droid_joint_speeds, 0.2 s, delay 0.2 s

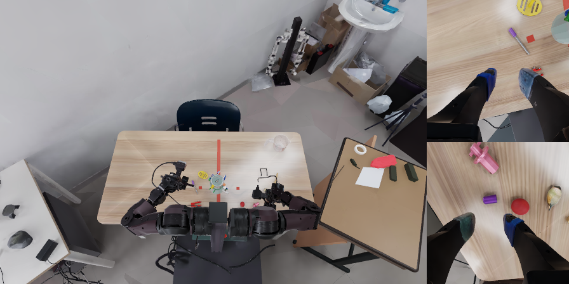R joints 30 67 -72 92 28 36 -30, 191 -263 58, 1 4 -100, 98 -19 0, 32. L joints -10 -60 21 120 -54 20 67, 261 192 186, 41 -11 -91, -27 -96 0, 26. Camera -195 22 1337, 51 1 -86, 2 -100 0

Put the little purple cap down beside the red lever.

[0.00, 0.01, 0.00, 0.00, -0.01, 0.00, 0.01, 0.64, 0.00, 0.00, 0.00, 0.00, 0.00, 0.00, 0.00, 0.71]
